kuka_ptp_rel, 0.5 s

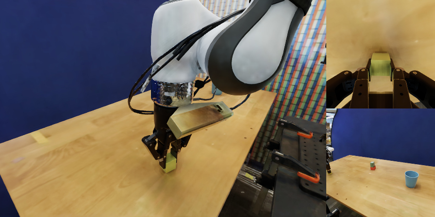R joints 35 26 2 -130 -4 158 57, 418 323 27, 0 0 -100, -29 -96 0, 31. Camera 230 592 327, 56 -71 -42, -78 -63 3

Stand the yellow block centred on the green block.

PTP_REL {A1 -12.42, A2 -4.72, A3 0.34, A4 0.96, A5 0.93, A6 -5.66, A7 -22.05}
GRIP(0.0)
